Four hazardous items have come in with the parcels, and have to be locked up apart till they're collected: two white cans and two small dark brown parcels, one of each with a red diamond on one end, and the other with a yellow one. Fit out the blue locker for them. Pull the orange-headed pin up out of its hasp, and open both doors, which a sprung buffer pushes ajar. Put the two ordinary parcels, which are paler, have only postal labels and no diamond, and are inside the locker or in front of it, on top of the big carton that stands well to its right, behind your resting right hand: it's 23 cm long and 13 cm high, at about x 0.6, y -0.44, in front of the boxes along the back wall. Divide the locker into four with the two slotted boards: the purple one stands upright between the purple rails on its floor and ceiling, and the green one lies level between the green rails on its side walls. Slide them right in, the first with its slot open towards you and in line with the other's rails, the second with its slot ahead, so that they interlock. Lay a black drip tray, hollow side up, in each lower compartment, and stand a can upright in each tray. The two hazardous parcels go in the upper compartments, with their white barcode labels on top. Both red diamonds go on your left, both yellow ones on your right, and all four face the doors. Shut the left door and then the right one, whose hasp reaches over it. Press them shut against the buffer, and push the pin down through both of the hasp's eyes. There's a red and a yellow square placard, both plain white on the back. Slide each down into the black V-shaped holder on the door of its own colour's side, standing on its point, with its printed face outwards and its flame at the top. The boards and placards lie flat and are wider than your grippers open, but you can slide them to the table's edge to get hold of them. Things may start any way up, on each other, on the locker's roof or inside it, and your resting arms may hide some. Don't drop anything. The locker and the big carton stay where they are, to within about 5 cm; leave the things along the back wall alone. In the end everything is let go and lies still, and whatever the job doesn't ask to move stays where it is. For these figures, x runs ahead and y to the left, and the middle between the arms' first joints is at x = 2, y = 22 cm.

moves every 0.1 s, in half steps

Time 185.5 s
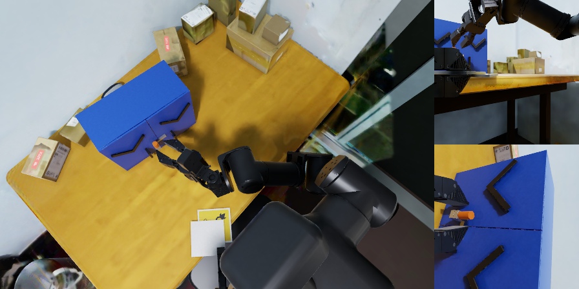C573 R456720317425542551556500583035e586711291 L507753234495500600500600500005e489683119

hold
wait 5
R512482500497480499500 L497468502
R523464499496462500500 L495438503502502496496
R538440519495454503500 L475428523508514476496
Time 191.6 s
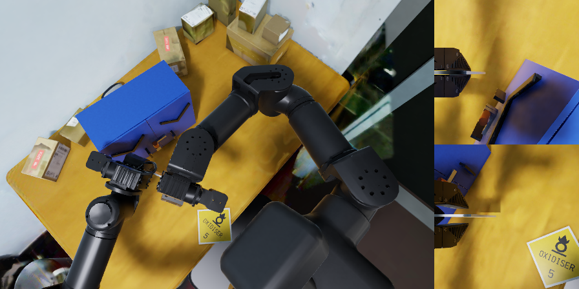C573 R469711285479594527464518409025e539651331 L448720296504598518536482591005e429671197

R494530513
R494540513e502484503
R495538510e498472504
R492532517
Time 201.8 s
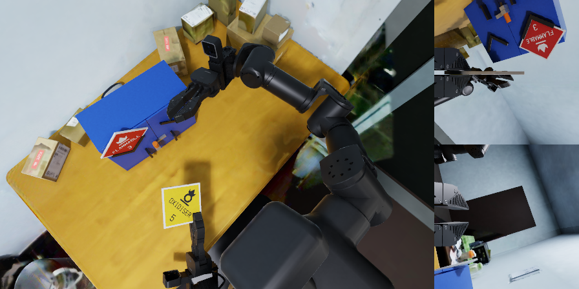C573 R475670322443480421419530551021e586685327 L486709263496460592549419467005e498700133

R571528481430504524500 L436394567523488535496e494544554
R538524464429508522500 L448392571520488535496e497546562
R517518456429510519500 L451392572520488535496
R504510457441506516500 L468400577518488536496
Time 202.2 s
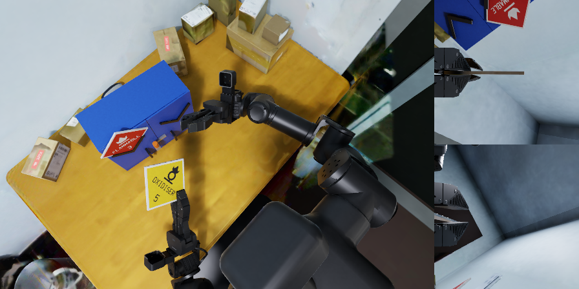C573 R482673315446437444416539537021e593701310 L477689278500448586570439463005e495709145

R499506465453504511500e495556411 L482410583515486538496
R498500482475502506500e494530447 L499438577507488533496
R501500494492502503500 L508460568502490529496
R502498503 L509482540501496516496
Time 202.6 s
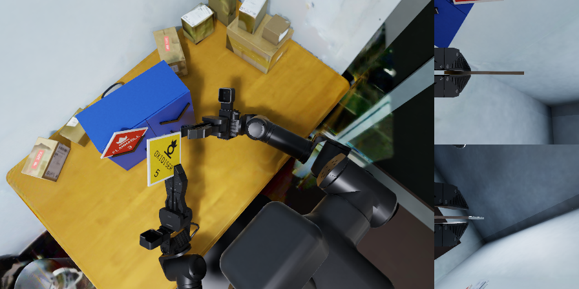C573 R481673312448427456415541532021e592707300 L476678292505445584585458468005e492715159

L503490512
hold
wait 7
R492494495
R483486492498498501500
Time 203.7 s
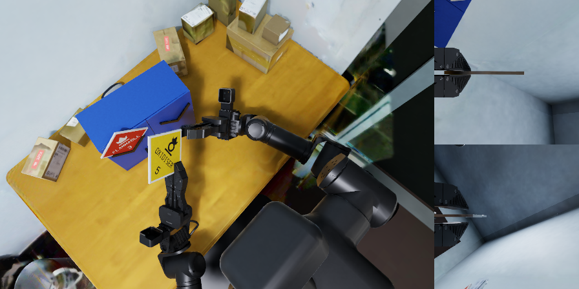C573 R480672312448427456415541533021e592707299 L476678293505445583585459467005e492716161

R481478486
R480474484
R483472485
R485472484
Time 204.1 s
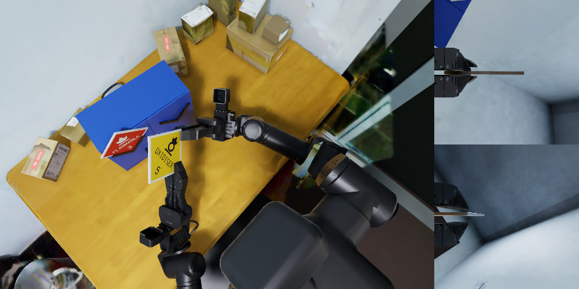C573 R477668309448427456415541532021e589708299 L476678293505445583585459467005e492716161

R492482488501498502479
R498494494499498503479
R500498500500500500486
hold
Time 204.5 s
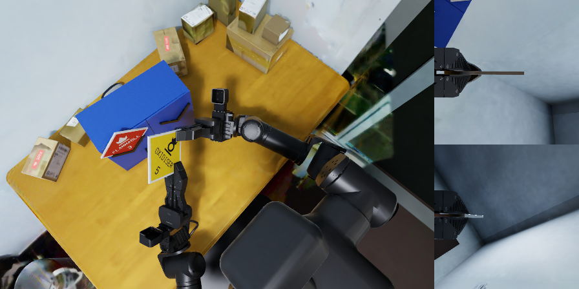C573 R476666308449426456414541532005e589708299 L476678293505445583585459467005e492716161

hold
hold
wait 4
L500500500500500500521
L500500500500500500521
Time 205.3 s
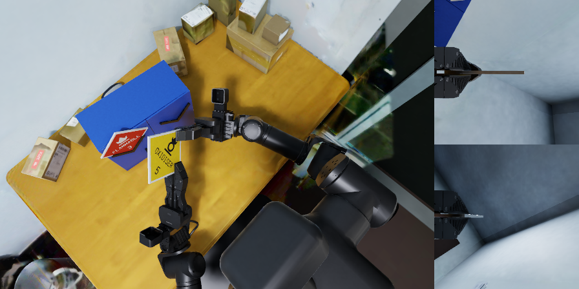C573 R476666308448427456415541532005e589708299 L476678293506445583585459467012e492715161

L500500500499500498518
L497502499499498498508
hold
L497502499
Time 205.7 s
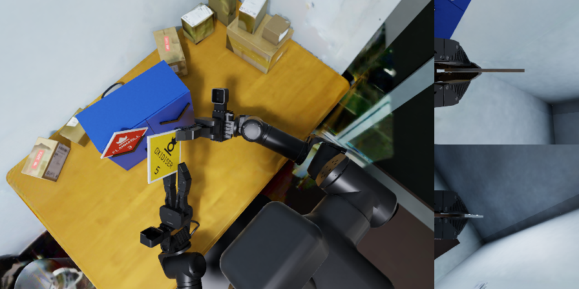C573 R476666308448427456415541532005e589708299 L477678293506445583585459467025e492715159

L496502500
L496502500
L494520473
L492538446
L479556430481488512511
L467558426468480525511
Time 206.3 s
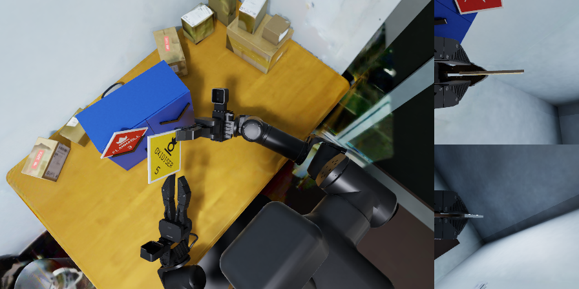C573 R476666308448427456415541532005e589707301 L475685283505452588589462474029e491710149

R497504514519498493496 L458550423459474533520
R495506529540496484496 L457548428453470537515
R491504549559498477496 L460542433450470541519
R488506555568500473496 L460538440449472539513e487400409
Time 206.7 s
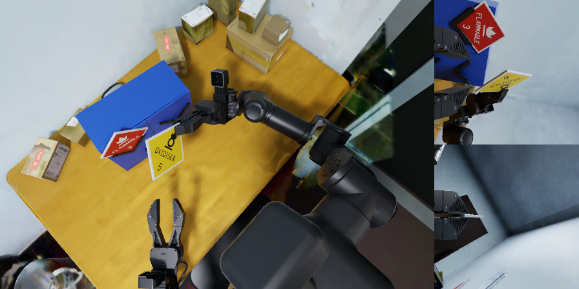C573 R475669314441451436419541542005e590698313 L466695269494484599599485504050e485694128

R488508560573502473496 L469528456460478530513e500422436
R487508558572502471496 L475518468470482524508
R487508558571502469496 L486510483484490512505
R487506558571504469496e482416561 L496500493
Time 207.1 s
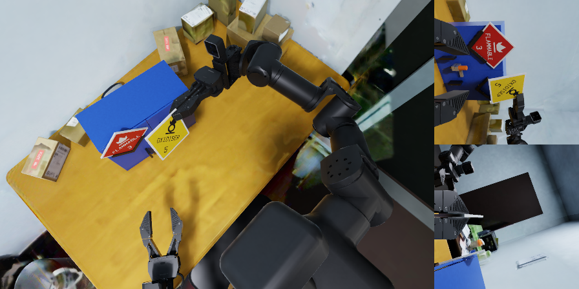C573 R472673326435501424428531562005e589680330 L463699264485500599599500515060e485683119

R488504555568504469496e479420549
R490498547568504469496
R490498540571504469496
R493498533569504470496
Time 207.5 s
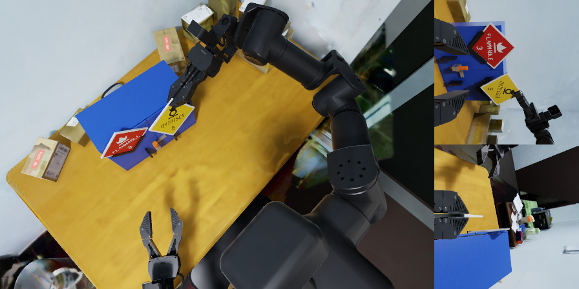C573 R470675335439551439436513576005e584665338 L463699264485500599599500515060e485683119

R493498519556502476496
R495496510545500481496
R497498502524500489496
R496494498509500499496
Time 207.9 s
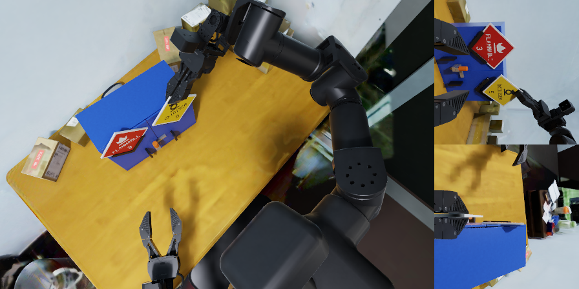C573 R469675337445571455437500578005e581656341 L463699264485500599599500515060e485683119

hold
hold
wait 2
R496504509
R492508517
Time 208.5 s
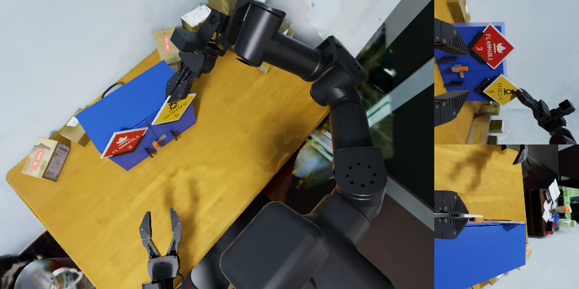C573 R469675338445571456437500578005e580656341 L462699264485500599599500515060e485683119

R489512519498502501496
R489510519
R493506512
R498504504
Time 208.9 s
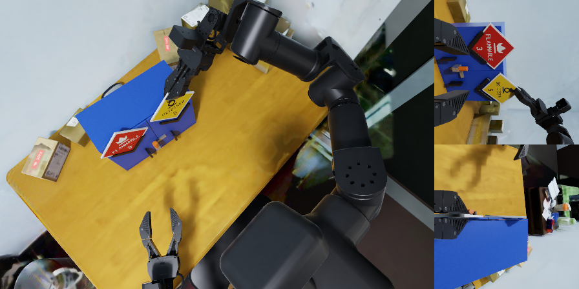C573 R467677341444570456438500578005e579657341 L462699264485500599599500515060e485683119

R498510501
R498520501
R499526503
R501526502
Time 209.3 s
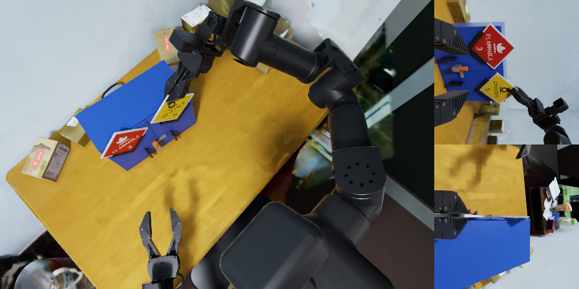C573 R467680341444570456438500578005e580658341 L462699264485500599599500515060e485683119

R501516502
R501506502
hold
hold
R498500501500500500518
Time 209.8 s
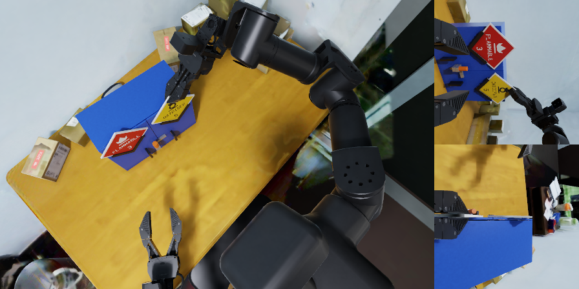C573 R467681341444570456438500578005e580659341 L462699264485500599599500515060e485683119

R498500501500500500518
R500500500500500500515
R500500500500500500506
hold
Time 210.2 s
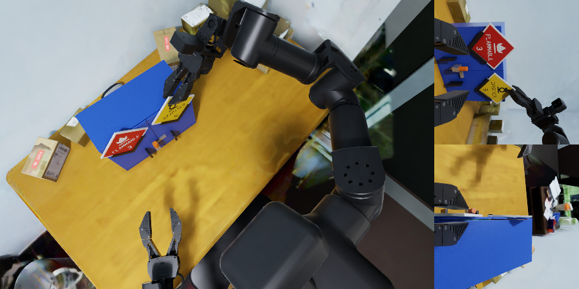C573 R467681341444570456438500578021e580659341 L462699264485500599599500515060e485683119

hold
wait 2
R510488508
R520474516
R526466522
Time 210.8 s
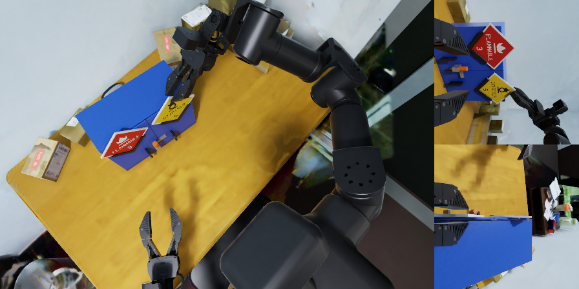C573 R470679343444570456438500578021e582657341 L462699264485500599599500515060e485683119

R526464522
R534472505500500500517
R542478488500500500517
R547484477500500500531
